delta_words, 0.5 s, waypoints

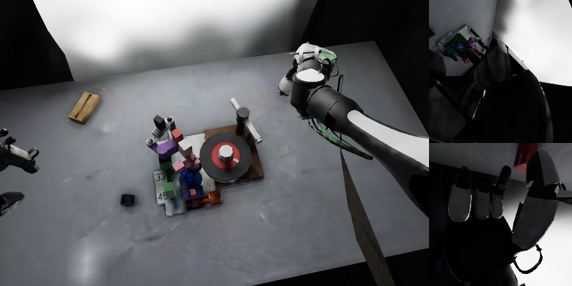R 203 601 457, -50 77 39, -61 1 -80, 32, tips 43 102 69, 46 45 74, 27 74 4, 40 74 -9, 51 73 -27. L -322 450 141, 67 74 -11, 42 -26 87, 34, tips 35 -103 71, 35 -43 72, 12 -75 5, 24 -77 -10, 38 -77 -26. Camera 640, 0 90 43, 100 0 0

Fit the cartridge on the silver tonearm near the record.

R left 5 down 16 away 5 ccw 1 open 6t500500500i500500500 L left 4 away 1 tipaway 0 open 6t500501500
